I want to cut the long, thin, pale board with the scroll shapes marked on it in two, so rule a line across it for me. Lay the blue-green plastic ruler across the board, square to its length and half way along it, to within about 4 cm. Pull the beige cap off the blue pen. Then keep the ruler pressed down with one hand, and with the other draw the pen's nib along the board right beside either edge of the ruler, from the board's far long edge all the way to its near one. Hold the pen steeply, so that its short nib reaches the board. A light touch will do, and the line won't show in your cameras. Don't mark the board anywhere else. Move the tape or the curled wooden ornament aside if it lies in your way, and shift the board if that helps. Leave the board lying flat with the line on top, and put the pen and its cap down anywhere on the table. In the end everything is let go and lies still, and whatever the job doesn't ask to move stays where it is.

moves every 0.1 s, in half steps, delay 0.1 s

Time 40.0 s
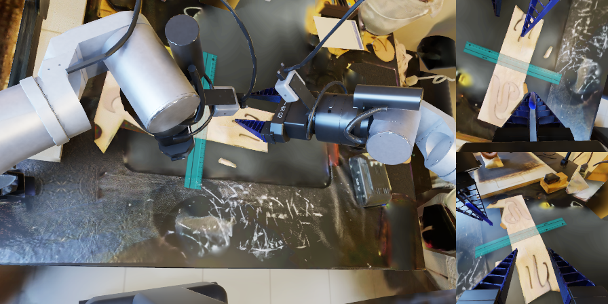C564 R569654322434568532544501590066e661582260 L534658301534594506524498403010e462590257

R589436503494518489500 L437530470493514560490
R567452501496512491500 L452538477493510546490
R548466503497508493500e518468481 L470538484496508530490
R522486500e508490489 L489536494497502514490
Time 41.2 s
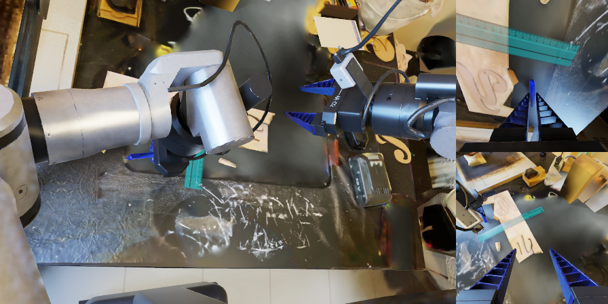C564 R587641323444575536554500584070e670567255 L526673296493600499515500401024e477589267

L499476496
L488446500502500488510
L478424498504502476510
L468416496506502469520
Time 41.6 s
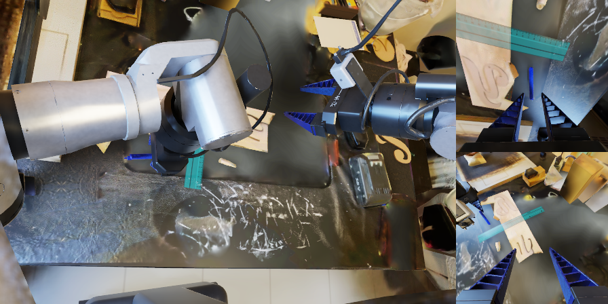C564 R587641323444575536554500584070e670567255 L524665295499600499515500401041e471586266

L467418492505500462516
L471438494504500470509
L480460496504500480500
L493482497502500490500
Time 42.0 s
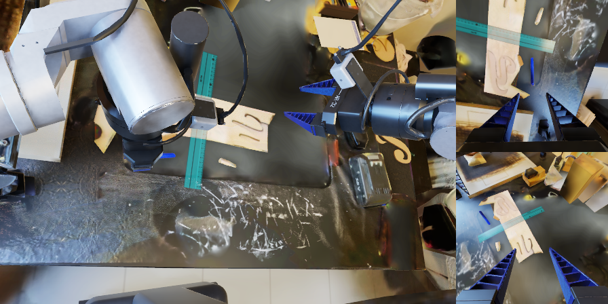C564 R587641323444575536554500584070e670567255 L517650294521598503514500401059e453578257

L496496499
hold
hold
hold
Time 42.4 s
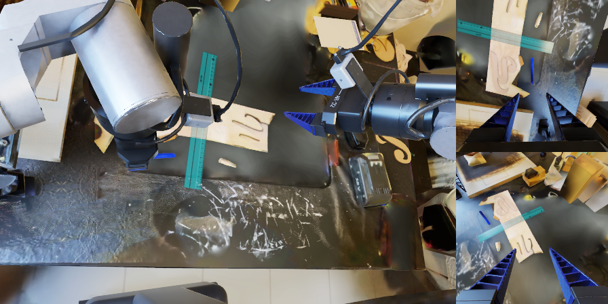C564 R587641323444575536554500584070e670567255 L516649294523597503514500401059e450577255

hold
hold
hold
hold
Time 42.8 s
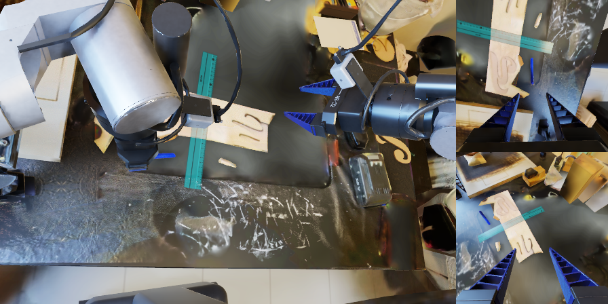C564 R587641323444575536554500584070e670567255 L517649294523597503514500401059e450577254

hold
hold
hold
hold
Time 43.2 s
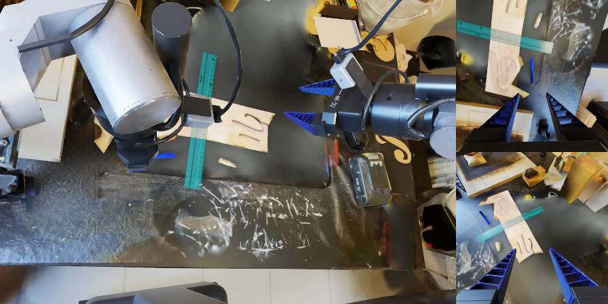C564 R587641323444575536554500584070e670567255 L517649294523597503514500401059e450577254

hold
hold
hold
hold
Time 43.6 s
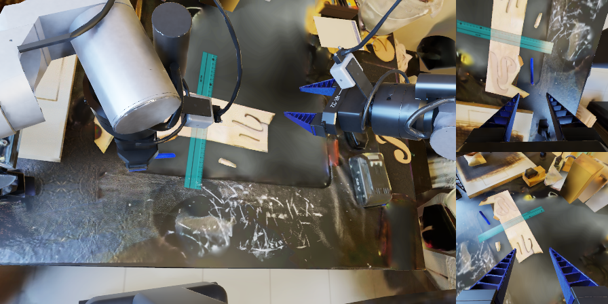C564 R587641323444575536554500584070e670567255 L517649294523597503514500401059e450577254

done
